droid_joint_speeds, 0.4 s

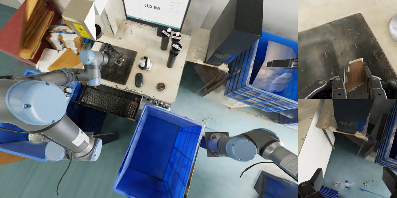R joints -73 -53 -113 -77 82 15, 366 -543 421, 48 -1 -88, -2 -100 1, 87. L joints -93 -115 -120 -6 71 29, 606 227 68, 45 -35 -82, -61 -79 0, 30. Camera 102 0 868, 24 0 -97, 0 -100 0

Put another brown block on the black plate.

[0.00, 0.00, 0.00, 0.00, 0.00, 0.00, 0.00, 0.11, -0.02, 0.04, -0.05, -0.07, 0.14, 1.00]
